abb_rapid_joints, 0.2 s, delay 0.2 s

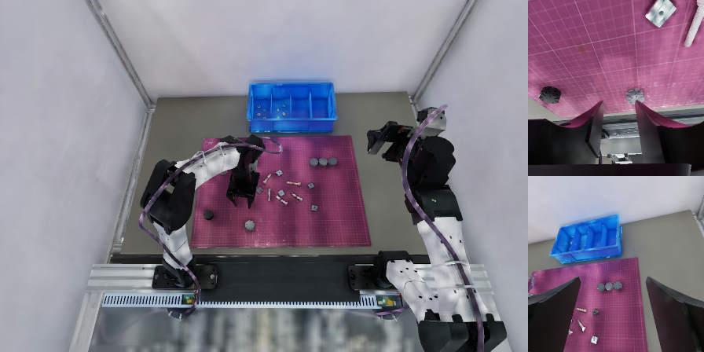R joints 0 45 51 -16 -3 16, 311 -282 323, 98 7 -17, 2 -96 -28, 84. L joints -34 106 75 -63 2 -24, 235 128 62, -7 0 -100, -17 -99 1, 38. Camera -156 14 957, 48 4 -88, 1 -100 -4
T_ROB_R: MoveAbsJ [0.1,45.3,50.7,-15.6,-2.6,15.7], vmax, fine, tool0;
T_ROB_R: g_MoveTo 84.4;
T_ROB_L: MoveAbsJ [-33.9,106.2,75.4,-63.2,1.9,-24.4], vmax, fine, tool0;
T_ROB_L: g_MoveTo 38.2;

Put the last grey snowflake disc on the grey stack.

T_ROB_L: MoveAbsJ [-19.3,118.9,94.5,-67.6,0.0,-6.5], vmax, fine, tool0;
T_ROB_L: g_MoveTo 38.4;
